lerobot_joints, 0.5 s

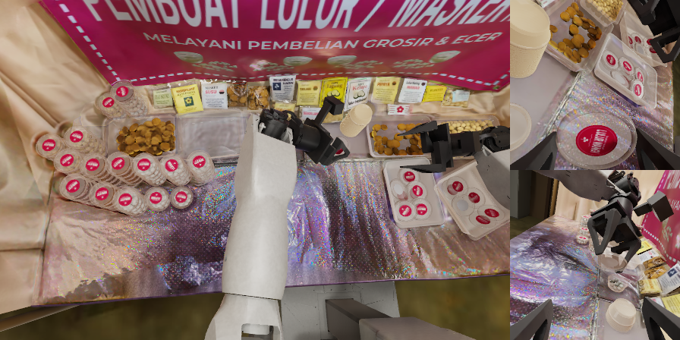R joints -7 -10 15 72 -7 28 82, 490 10 167, -8 100 -4, 96 9 25, 73. L joints 7 28 -15 -81 5 36 76, 510 163 141, -1 -84 -54, -77 -34 54, 63. Torso joints -168. Base. Camera 272 394 775, 28 -4 -96, -3 -100 3
{"right_j1.pos": -7.2, "right_j2.pos": -10.1, "right_j3.pos": 14.9, "right_j4.pos": 72.0, "right_j5.pos": -7.3, "right_j6.pos": 27.9, "right_j7.pos": 82.4, "right_grip.pos": 81, "left_j1.pos": 7.1, "left_j2.pos": 28.0, "left_j3.pos": -14.9, "left_j4.pos": -80.9, "left_j5.pos": 5.2, "left_j6.pos": 36.2, "left_j7.pos": 76.3, "left_grip.pos": 70, "t1.pos": -168.3, "forward.pos": 0.0, "left.pos": 0.0, "turn_left.pos": 0.0}

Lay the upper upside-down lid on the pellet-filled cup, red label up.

{"right_j1.pos": -7.6, "right_j2.pos": -11.8, "right_j3.pos": 16.7, "right_j4.pos": 72.0, "right_j5.pos": -8.3, "right_j6.pos": 28.1, "right_j7.pos": 81.5, "right_grip.pos": 82, "left_j1.pos": 19.2, "left_j2.pos": 37.6, "left_j3.pos": -30.1, "left_j4.pos": -80.0, "left_j5.pos": -13.5, "left_j6.pos": 41.0, "left_j7.pos": 75.0, "left_grip.pos": 68, "t1.pos": -168.3, "forward.pos": 0.0, "left.pos": 0.0, "turn_left.pos": 0.0}
